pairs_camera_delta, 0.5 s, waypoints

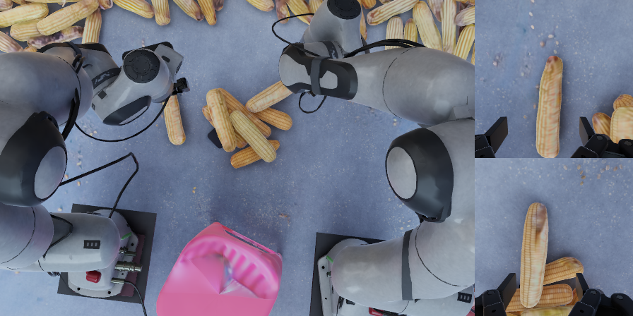R 158 -205 1191, -14 27 95, 65 75 -12, 72. L -200 -170 1198, -4 2 100, 97 -26 4, 84. Camera 1304, 0 -15 -99

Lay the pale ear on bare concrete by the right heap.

R: position x=-26 y=-8 z=+55 rotation rx=-2.9 ry=-2.7 rz=+6.7 grip=+1 | L: position x=+1 y=-1 z=+2 rotation rx=-0.1 ry=+0.1 rz=+0.0 grip=+1
